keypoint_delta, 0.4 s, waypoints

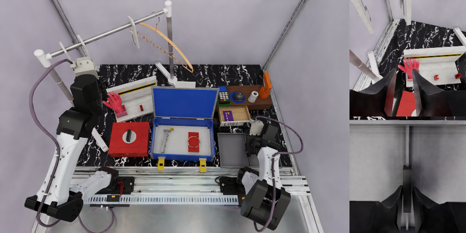R 378 916 341, 4 88 48, 100 -4 -1, 13. L -301 566 467, -29 25 92, 96 3 29, 24. Camera 947, 0 86 50, 100 0 0

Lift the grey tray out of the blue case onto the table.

R498506501502498501476501502 L500500500504500501496500499
